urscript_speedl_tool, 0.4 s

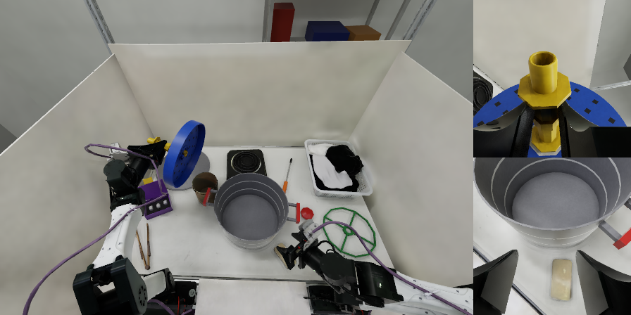R 153 670 205, -58 33 74, 80 4 60, 68. L -284 494 495, 20 -10 97, 16 -98 -14, 24. Camera 873, -2 76 65, 100 2 0

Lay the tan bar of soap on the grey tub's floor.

speedl(in_tool([-0.114, 0.015, 0.000, -0.07, -0.27, -0.05]), a=5) # right
rq_move(52) # right
speedl(in_tool([0.000, 0.000, 0.000, 0.00, 0.00, 0.00]), a=5) # left
rq_move(255) # left
